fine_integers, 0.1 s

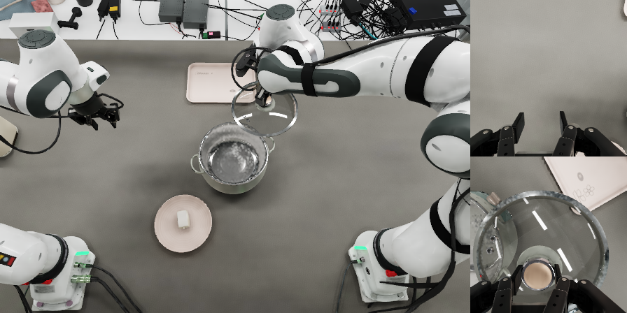R 500 -151 214, -1 -2 -100, 86 -51 0, 48. L 381 374 244, 0 0 -100, 12 -99 0, 54. Camera -77 -10 1032, 40 -3 -92, -2 -100 3
50043,-15090,21389,27208,15397,-355,4836,38132,37428,24376,-31343,-1964,75,5406

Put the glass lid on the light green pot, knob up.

45947,-12620,23889,27489,15243,-54,775,38131,37428,24376,-31345,-1967,83,5386
